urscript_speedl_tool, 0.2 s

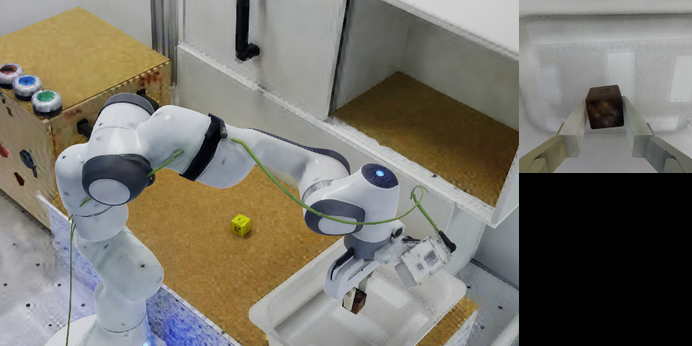R 269 1183 1021, 0 100 -1, 70 0 71, 38. Camera 1284, 4 64 77, 100 -6 0

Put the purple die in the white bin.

speedl(in_tool([-0.007, -0.002, 0.069, 0.00, 0.00, 0.00]), a=5)
rq_move(255)
